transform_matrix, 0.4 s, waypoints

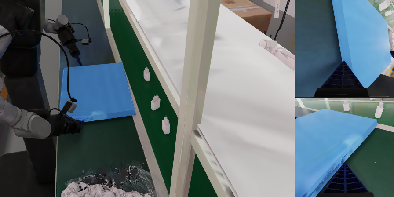R 176 -221 25, 59 67 -46, 70 -70 -12, 0. L 198 301 34, 40 -62 -68, -8 -76 65, 0. Camera 234 -1228 843, 19 79 -58, 97 -23 1
right matrix: 0.405 0.701 0.587 0.176 0.249 -0.703 0.667 -0.221 0.880 -0.123 -0.459 0.025; gripper: 0.000
left matrix: 0.915 -0.076 0.397 0.198 0.205 -0.759 -0.618 0.301 0.349 0.646 -0.679 0.034; gripper: 0.000

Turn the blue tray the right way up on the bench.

right matrix: 0.303 0.715 0.630 0.177 0.233 -0.697 0.678 -0.212 0.924 -0.059 -0.378 0.060
left matrix: 0.896 -0.119 0.428 0.197 0.205 -0.744 -0.636 0.293 0.394 0.657 -0.642 0.066
